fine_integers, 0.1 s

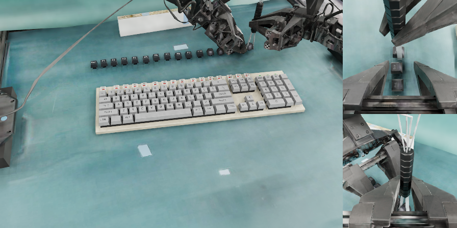R 145 -182 94, 79 60 -13, 61 -80 -2, 11. L 142 -156 30, -7 -73 -68, -100 9 1, 32. Camera -447 179 487, 65 -17 -74, -24 -97 1
14501,-18225,9418,-19774,-6484,-17254,1100,14190,-15603,2988,16510,-17973,7064,3170

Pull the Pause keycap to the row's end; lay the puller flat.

14805,-18617,9338,-19873,-6371,-17374,0,14724,-16245,4359,16451,-17768,7360,3240
